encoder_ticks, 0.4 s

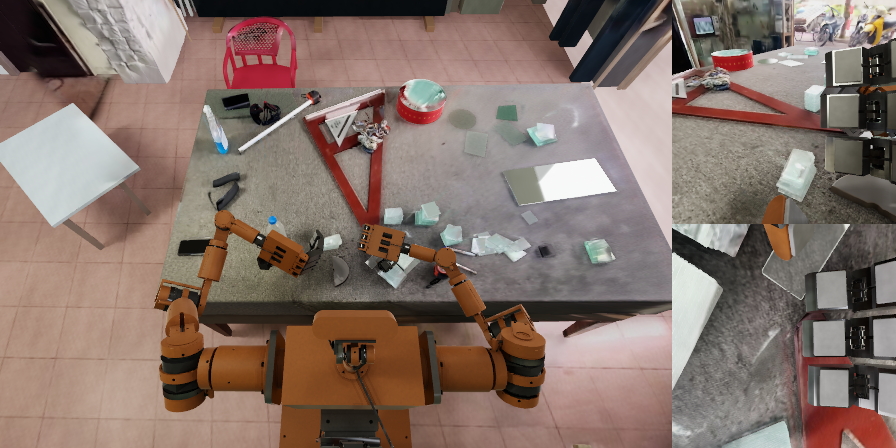R joints 130 -69 -125 -75 -73 -46 89, 497 -128 16, 13 -28 -95, -95 -31 -4, 26, tips -134 -57 127, -124 -87 124, -102 -114 123, -80 -139 110. L joints -126 -66 -69 72 -109 -108 -32, 473 175 162, 85 -15 -51, 5 -93 36, 44, tips -133 60 129, -139 111 126, -114 137 127, -89 161 115. Camera -110 28 1374, 49 1 -87, 0 -100 -1
3529,1267,622,1189,1215,1522,3058,26,-134,-57,127,-124,-87,124,-102,-114,123,-80,-139,110,614,1301,1260,2869,806,825,1684,44,-133,60,129,-139,111,126,-114,137,127,-89,161,115

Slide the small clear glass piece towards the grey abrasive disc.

3528,1265,622,1195,1219,1522,3047,25,-134,-57,128,-125,-87,124,-103,-115,123,-80,-139,110,614,1301,1260,2869,806,825,1684,43,-132,59,130,-139,111,126,-114,137,127,-89,161,115
